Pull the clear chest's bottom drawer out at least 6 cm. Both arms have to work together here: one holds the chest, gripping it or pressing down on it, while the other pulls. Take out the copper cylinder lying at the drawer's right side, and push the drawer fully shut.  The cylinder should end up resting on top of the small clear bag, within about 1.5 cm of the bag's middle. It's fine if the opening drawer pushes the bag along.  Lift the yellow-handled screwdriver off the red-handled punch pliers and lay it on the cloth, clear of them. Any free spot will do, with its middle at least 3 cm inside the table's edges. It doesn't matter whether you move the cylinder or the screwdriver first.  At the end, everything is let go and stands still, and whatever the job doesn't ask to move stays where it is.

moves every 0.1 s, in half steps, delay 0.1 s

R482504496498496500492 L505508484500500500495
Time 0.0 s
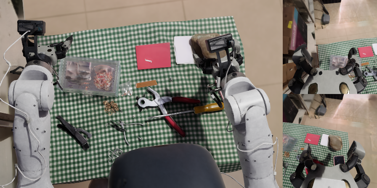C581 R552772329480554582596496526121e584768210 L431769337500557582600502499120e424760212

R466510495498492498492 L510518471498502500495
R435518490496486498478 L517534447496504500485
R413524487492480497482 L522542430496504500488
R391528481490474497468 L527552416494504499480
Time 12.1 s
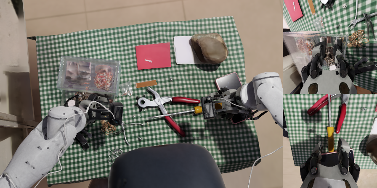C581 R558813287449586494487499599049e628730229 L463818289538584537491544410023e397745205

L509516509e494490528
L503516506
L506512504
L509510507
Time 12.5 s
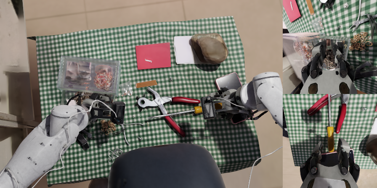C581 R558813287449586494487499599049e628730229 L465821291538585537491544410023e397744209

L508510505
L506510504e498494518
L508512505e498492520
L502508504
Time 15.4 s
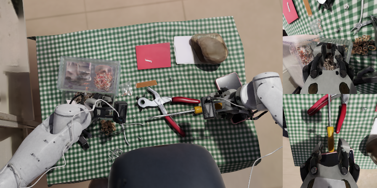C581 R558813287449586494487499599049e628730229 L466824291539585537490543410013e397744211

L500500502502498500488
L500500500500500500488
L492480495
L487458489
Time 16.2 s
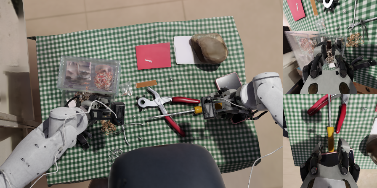C581 R558813287449586494487499599049e628730229 L464811289534585541499543410013e393741208

L519486492502464498490
L523492492500462496490
L521496490500462498490
L523496492500464498490
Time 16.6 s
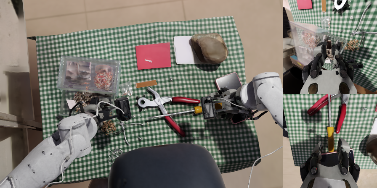C581 R558813287449586494487499599049e628730229 L467810287522585548521544413013e397745205

L523498492500464498490
L521498494500462498490
L523500494500462496490
L524500498500462498490
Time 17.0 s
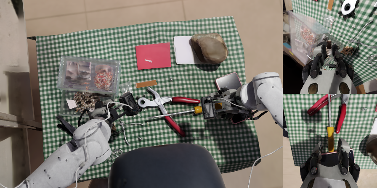C581 R558813287449586494487499599049e628730229 L471810286507585553547544424013e408753204

L524504500500462498490
L526504504500462498490
L525506512500462498490
L530506521500462498490
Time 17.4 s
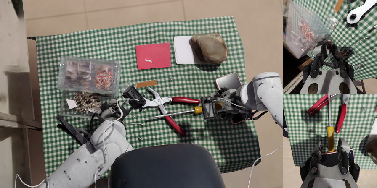C581 R558813287449586494487499599049e628730229 L475811286494585553565544438013e419759204

L533508533500462498490e596524522
L538510543500462498490e604518525
L535512539500464498490
L527510536500468500490
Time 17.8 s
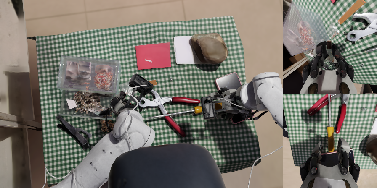C581 R558813287449586494487499599049e628730229 L483813294479584549580544460013e439763209

L520506530500474500490
L512510523500486498490e554498503
L503516516500492498490
L497518508498494500490
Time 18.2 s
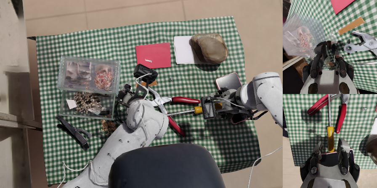C581 R558813287449586494487499599049e628730229 L486816299473584546584544469013e450763212

L499512510
L499508514502496498490e527500492
L499508512e531500489
L502514504498494498490
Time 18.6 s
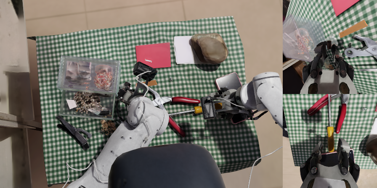C581 R558813287449586494487499599049e628730229 L486818301473584546585544470013e453763212

L499510506
L498500506
L498496504
L498496504
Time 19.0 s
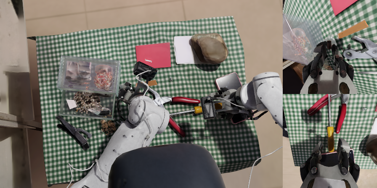C581 R558813287449586494487499599049e628730229 L486820301472585545585544471013e455763212

L498496504
L498496504
L498498502
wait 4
L500506500
L500512500
L500516500
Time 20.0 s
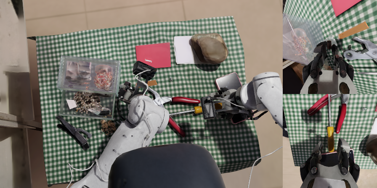C581 R558813287449586494487499599049e628730229 L486820302472584545585544472013e455763212

L500514498
L502514498
L502516498e515500491
L502510498500500500514e515500491
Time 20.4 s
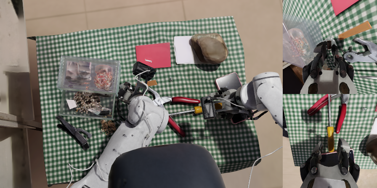C581 R558813287449586494487499599049e628730229 L486822302471584546585544472013e456763212

L504506494498500500511
L502502498498500500508
L502504496
L502504496
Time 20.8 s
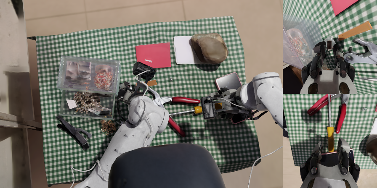C581 R558813287449586494487499599049e628730229 L486823302471584546585544472022e457763211

L502504496
L502504496
L502504498
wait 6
L501478490
L504454482500500498500
L499452466505500492500
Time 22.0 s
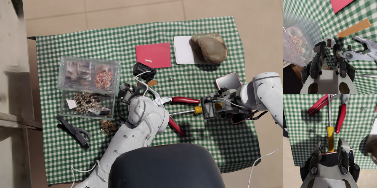C581 R558813287449586494487499599049e628730229 L486819300472585544586543472022e457763208

L493464445505498488500
L489478441503498490500e497506421
L479482444505498488495e499502412
L467486441505496484495
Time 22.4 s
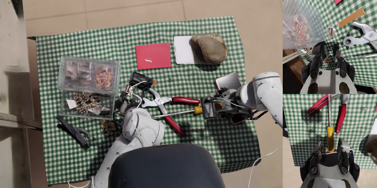C581 R558813287449586494487499599049e628730229 L485813289479586547589537473021e453764196

L455490438505496484500
L469492459503498490500
L465492461503498490493e487488435
L458488456505498484493e483480418
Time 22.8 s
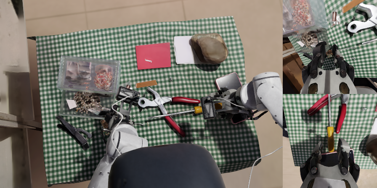C581 R558813287449586494487499599049e628730229 L478811280486586549592529475016e448763181

L447494443505496484495
L461494463503496492500
L454502476503498488500
L441504483508498481500
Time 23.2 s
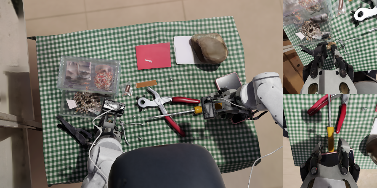C581 R558813287449586494487499599049e628730229 L472811272494586551595520477012e443759169

L425508480505494486500
L429510486505496486500
L426512494507496483500
L428512496505496486500
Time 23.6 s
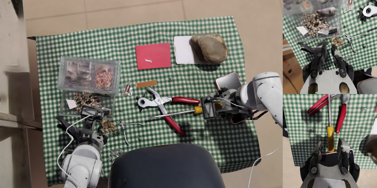C581 R558813287449586494487499599049e628730229 L458813269507583555598505480012e435754161

L448532502502496494500
L465548509502498496500
L484538523
L493516540
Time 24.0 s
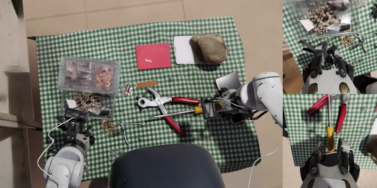C581 R558813287449586494487499599049e628730229 L451821271510582556598501481012e431754161

L503500558
L506496567
L506494547
L505494541
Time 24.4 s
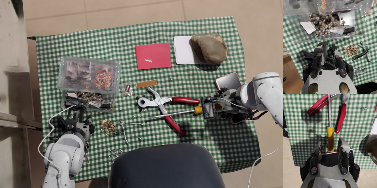C581 R558813287449586494487499599049e628730229 L452821281510582556598501481012e432758169

L505498541
L504494545
L503496530
L504496524
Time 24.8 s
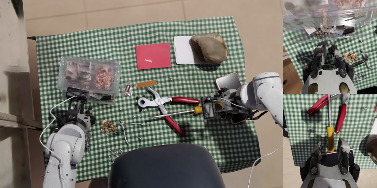C581 R558813287449586494487499599049e628730229 L452821287510582556598501481012e433761175

L504496522
L502496522
L502496518
L503496516
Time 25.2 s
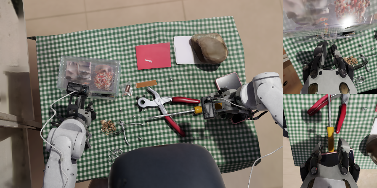C581 R558813287449586494487499599049e628730229 L453821291510582556598501481012e433762179

L503496516
L502496518
L503496514
L501496508
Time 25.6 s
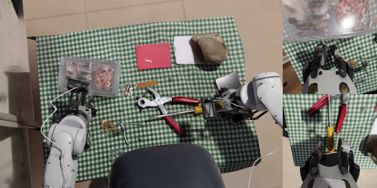C581 R558813287449586494487499599049e628730229 L453821293510582556598501481012e434762181

L500498504
L500498504
L500496504
L500496502
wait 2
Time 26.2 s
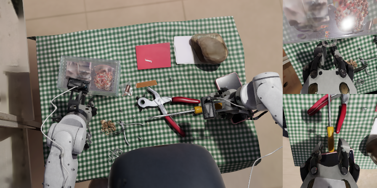C581 R558813287449586494487499599049e628731229 L453821294510582556598501481012e434762181

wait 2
R502514500 L500488476
R502530500500498500500 L500476454
R502540498 L513480439492498501511
R500540500500498500500 L531486438486498503511
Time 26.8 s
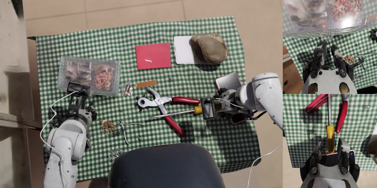C581 R558818287449586494486498599049e627732230 L454817286509583555598502482015e434761176

R500528500e498494518 L534488457490500501507
R500520500e502486522 L541492461488500501529
R506518502 L550496456482500502528
R504516504 L553496462484500501517
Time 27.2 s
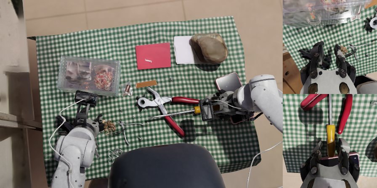C581 R558822287449586494485498599049e627732232 L460816278507588547598502482039e437761173

R500508502500500500460 L547494466486500503522
R500502502500500500460e503484516 L545494468486500503519
R498500500500500500464e504480518 L534496481492500499512
R504484500500498498470 L515498493
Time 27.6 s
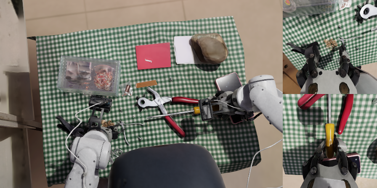C581 R558824287449586494486498599031e627731234 L470815271505593537598502482066e441761174

R502472502500498500470
R500468504500500500470
R500480504
R498482504e507478509
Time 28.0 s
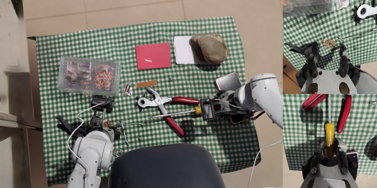C581 R558819287449586493485499599031e628727235 L471815271505593537598502482067e442761174

R498482502e507476509
R502482504
R500484502
R500484502
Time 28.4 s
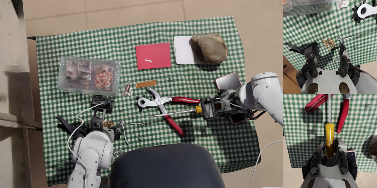C581 R558816287449586493485499599031e629724236 L471815270505593537598501482067e442761174

R498484502
R500486504
R500490502e503486506 Le512500499
R500494502e501488506 Le512500499
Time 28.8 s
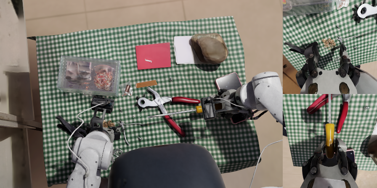C581 R558814287449586493485499599031e630723236 L471815270505593537598502482067e442761174

hold
R498498504
hold
hold
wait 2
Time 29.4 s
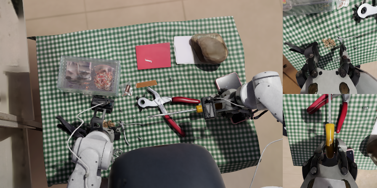C581 R558814287450586494485499599031e630721236 L471815270505593537598501482067e443761173

R502500478
R504500454500500498490
R508504430501500494490
R509504422501500494490
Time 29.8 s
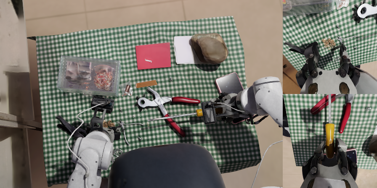C581 R559814281451587496486497599031e632718233 L471815270505593537598501482067e443761173

R507502436
R507502436498500496490
R508502430501500494490
R508502434499498494490
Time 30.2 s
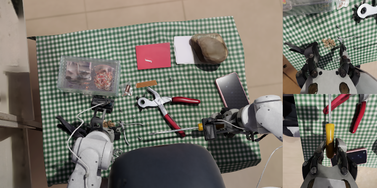C581 R560814268453588496487497599031e635712229 L471815270505593537598501482067e443761173

R507508442
R507514446498500496490
R507516446
R503508468
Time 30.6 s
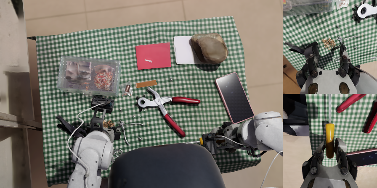C581 R561816258456590496487498599031e636708226 L471815270505593537598501482067e443761173

R501514486
R500522496
R500526496
R500522496
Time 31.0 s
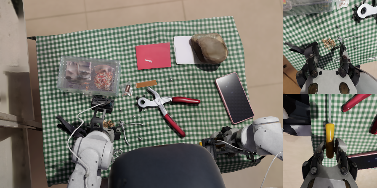C581 R561820256456590495486498599031e636709226 L471815270505593537598501482067e443761173

R500516496
R502512496
R502512498
R500514498
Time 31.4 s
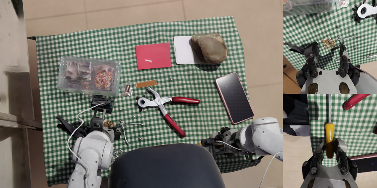C581 R561822256456590495486498599031e636711227 L471815270505593537598501482067e443761173

R500516498
R500512496
R500506496
R500502498
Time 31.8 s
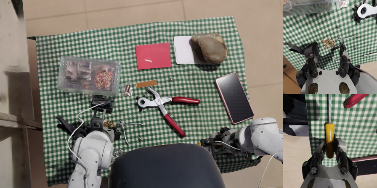C581 R561824256456590495486499599031e635713227 L471815270505593537598501482067e443761173

hold
hold
R502500498500500498521
R502500498500500498521
R500500500500500500517
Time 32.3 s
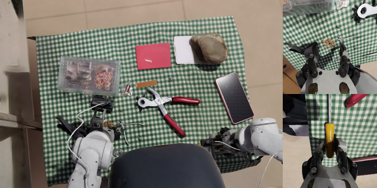C581 R562824256456590495486499599046e635713227 L471815270505593537598501482067e443761173

hold
hold
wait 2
R506480501
R512462501
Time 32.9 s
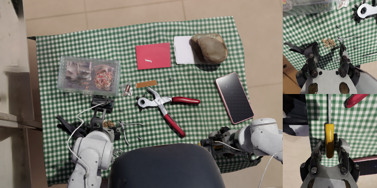C581 R562823256456590495487499599049e636710227 L471815270505593537598501482067e443761173

R516444505
R517434507
R515440507
R514448505
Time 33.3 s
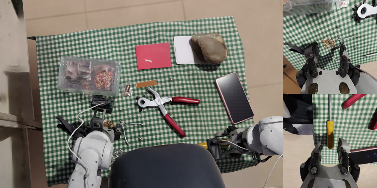C581 R565813256456590495487499599049e637703224 L471815270505593537598501482067e443761173

R506470502
R502490504
hold
hold
